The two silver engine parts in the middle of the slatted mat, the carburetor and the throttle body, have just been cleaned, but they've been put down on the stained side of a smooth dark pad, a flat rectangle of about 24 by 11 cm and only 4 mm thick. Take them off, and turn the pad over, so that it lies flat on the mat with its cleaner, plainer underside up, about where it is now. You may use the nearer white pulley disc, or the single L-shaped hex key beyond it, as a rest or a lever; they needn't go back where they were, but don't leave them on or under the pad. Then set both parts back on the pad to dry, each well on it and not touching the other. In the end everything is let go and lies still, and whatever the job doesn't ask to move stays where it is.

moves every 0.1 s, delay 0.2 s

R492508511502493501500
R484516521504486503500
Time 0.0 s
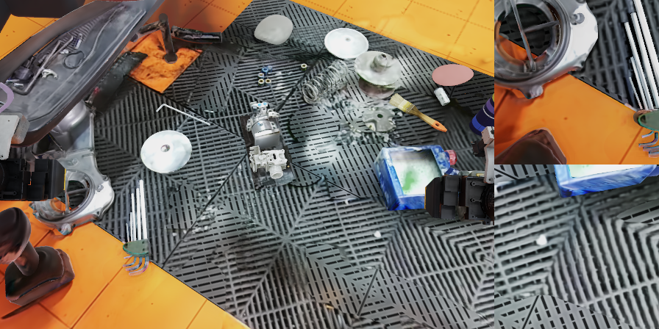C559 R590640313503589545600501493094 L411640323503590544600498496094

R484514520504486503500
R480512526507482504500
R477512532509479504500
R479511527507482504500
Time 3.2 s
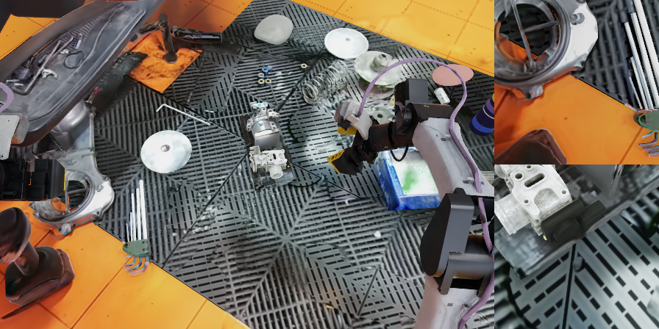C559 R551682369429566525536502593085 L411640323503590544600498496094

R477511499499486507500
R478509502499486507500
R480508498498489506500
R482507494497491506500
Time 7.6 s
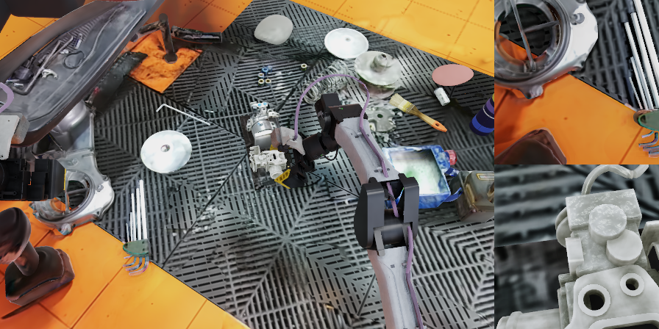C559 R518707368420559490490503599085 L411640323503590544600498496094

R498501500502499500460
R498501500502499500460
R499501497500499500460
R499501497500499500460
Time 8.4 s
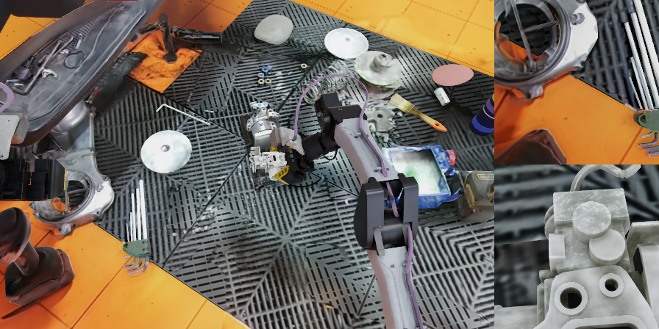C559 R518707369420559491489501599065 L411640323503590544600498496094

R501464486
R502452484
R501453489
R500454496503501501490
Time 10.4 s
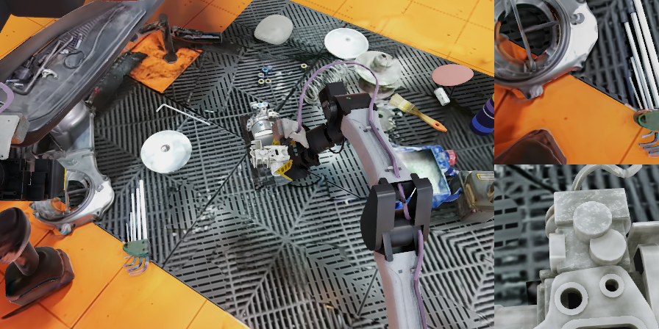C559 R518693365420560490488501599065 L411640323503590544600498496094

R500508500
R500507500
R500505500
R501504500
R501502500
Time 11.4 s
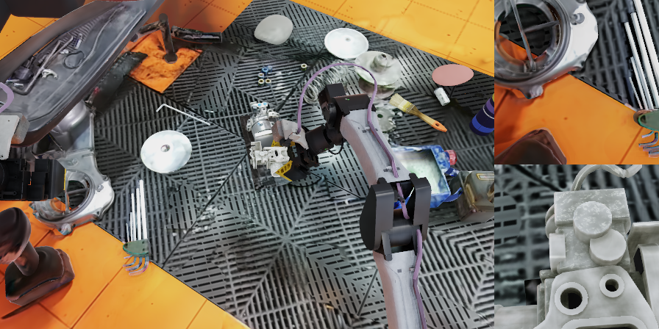C559 R518696365420559490488502599065 L411640323503590544600498496094

R475470507509526499490
R472457519516527499490
R475458522516529500490
R479466522513531499490
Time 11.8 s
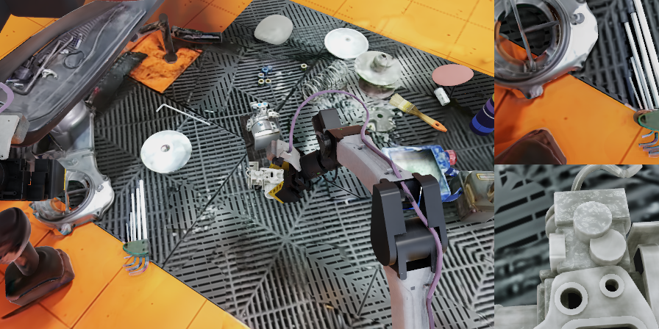C559 R514703355421561496506514599065 L411640323503590544600498496094

R482472520511533499490
R482473521511534499490
R482469521512535499490
R482463523514535500490
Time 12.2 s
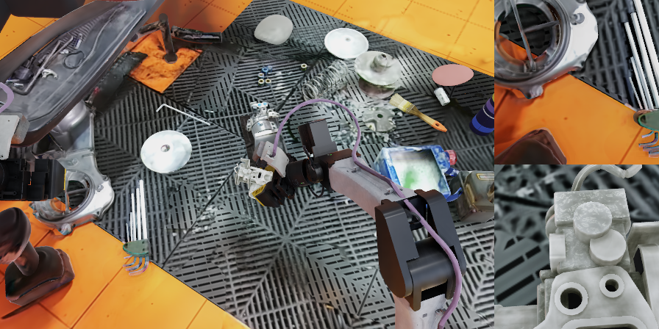C559 R507701352424563515529512595065 L411640323503590544600498496094

R483459524515536501490
R484458524516537501490
R484459523516538501490
R484461522517538502490
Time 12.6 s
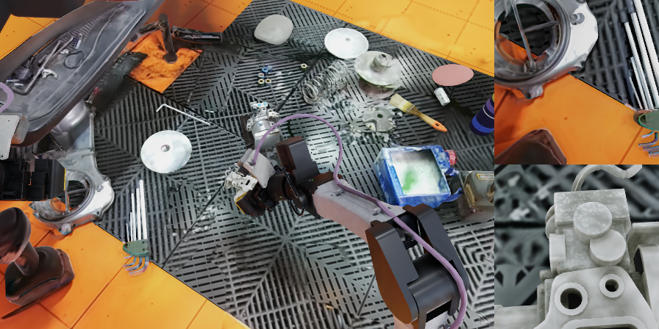C559 R500702348434568531551511585065 L411640323503590544600498496094

R484461521517539503490
R483461520517539503490
R483461519517540504490
R481462519518541505490
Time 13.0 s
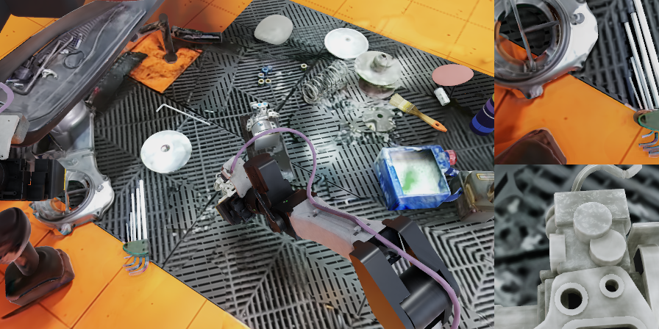C559 R492703345448572546571506571065 L411640323503590544600498496094

R480463520518541505490
R481468521517541504490
R485475518515541503490
R490483515514538502490
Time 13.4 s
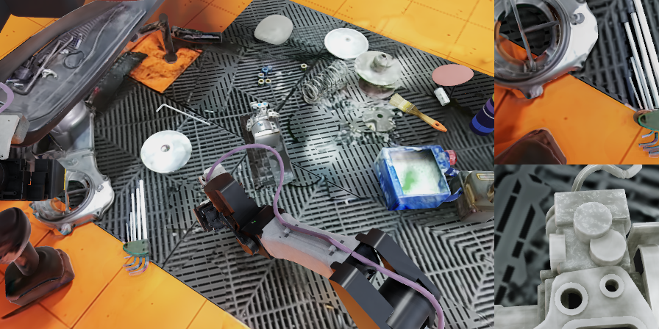C559 R482701341462570560585502552065 L411640323503590544600498496094

R494487513514536502490
R499491513514531502490
R501493514514526502490
R504493516515521502490
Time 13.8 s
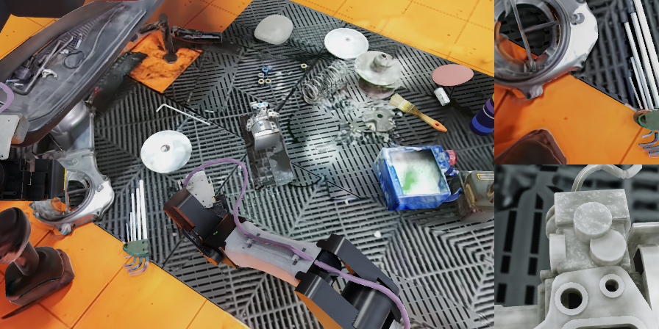C559 R473704339478570568595500531065 L411640323503590544600498496094

R505494517515517502490
R507498516514515501490
R508502515513513500490
R509501514511511499490
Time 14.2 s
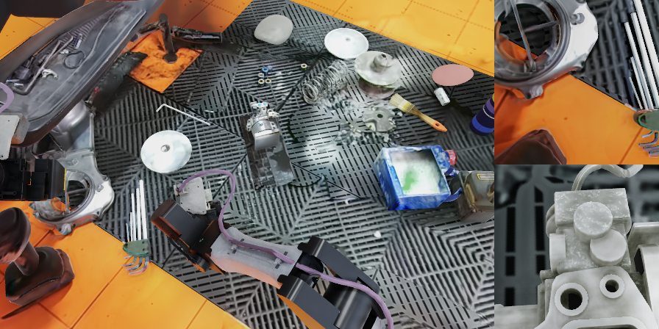C559 R471707339484568571598501521065 L411640323503590544600498496094

R510499512510510498490
R511498511509510498530
R511498510508509498530
R511498510508509498526
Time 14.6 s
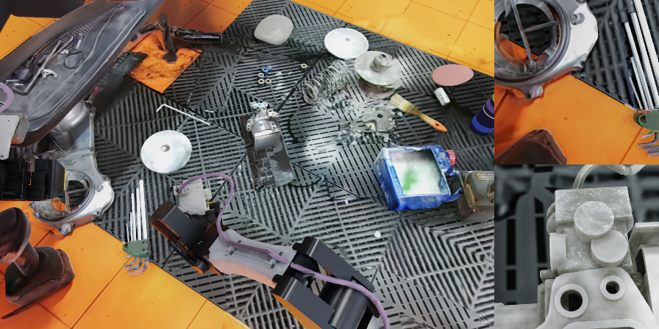C559 R470708340484565574598502519066 L411640323503590544600498496094

R511496510509509498500
R511496509508509498500
R511496508507508497500
R510495506506507497500
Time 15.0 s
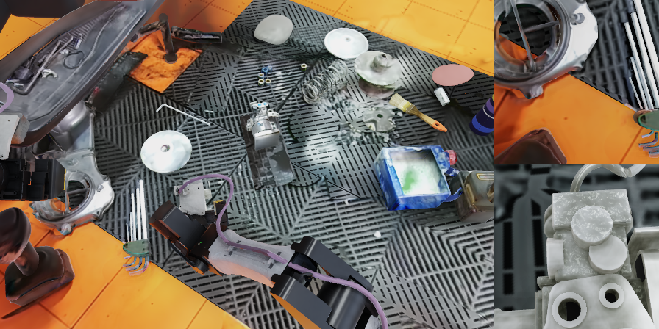C559 R470709340485565575598502518093 L411640323503590544600498496094

R508487495505505497500
R507479484503503498500
R505470475
R506459471
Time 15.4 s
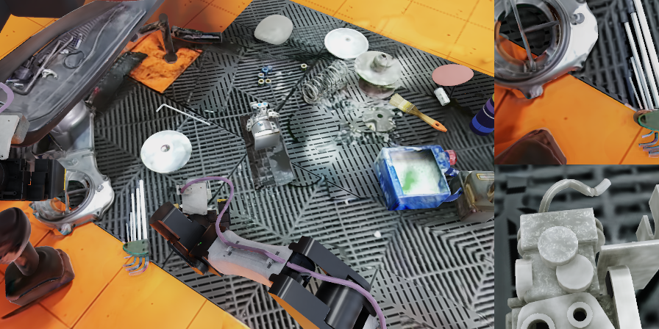C559 R472708342491561579599500512093 L411640323503590544600498496094

R506444476
R509438481
R517443491500501500500
R522449499499500498500
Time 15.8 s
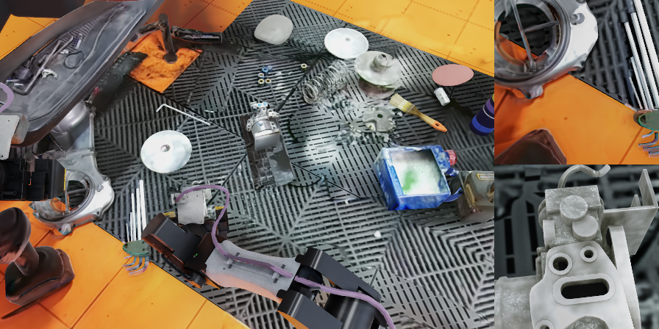C559 R472703335491561579599499512093 L411640323503590544600498496094

R529457512497498498500
R533462521496497498500
R530469521497496499500
R529475522496495499500
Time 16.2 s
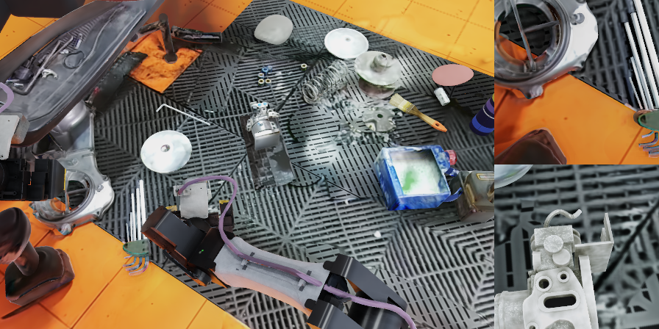C559 R477689334491561579599499512093 L411640323503590544600498496094

R526481520496492499500
R526485520495492499500
R521486514496492499500
R518484512497493500500
